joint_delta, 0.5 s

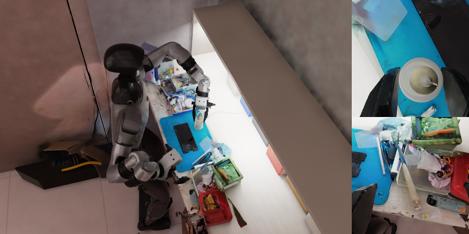R joints 14 -38 -65 -49 10 77 84, 172 -273 153, 74 32 -59, 39 -92 0, 81. L joints -106 48 -123 13 -69 -7 -47, 277 21 58, -16 -58 -80, -97 26 1, 37. Camera 101 -850 1196, 5 62 -78, 100 -8 0

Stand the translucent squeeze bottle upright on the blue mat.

L500501500499500502501492
